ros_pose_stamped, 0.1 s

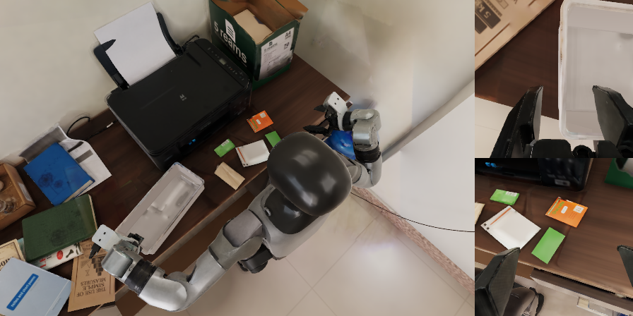R 174 -269 185, 75 34 -58, 40 -92 -2, 81. L 186 399 87, 36 6 -93, 39 -92 9, 40. Camera -69 200 896, 34 -25 -91, -58 -81 0
right_pose: {position: {x: 0.1739, y: -0.2690, z: 0.1852}, orientation: {x: -0.870, y: -0.175, z: -0.449, w: 0.104}}
right_gripper: {position: 0.0814}
left_pose: {position: {x: 0.1855, y: 0.3988, z: 0.0871}, orientation: {x: 0.962, y: 0.203, z: 0.184, w: 0.010}}
left_gripper: {position: 0.0402}

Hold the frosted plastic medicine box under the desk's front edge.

left_pose: {position: {x: 0.1890, y: 0.4011, z: 0.0679}, orientation: {x: 0.962, y: 0.205, z: 0.179, w: 0.012}}
left_gripper: {position: 0.0387}
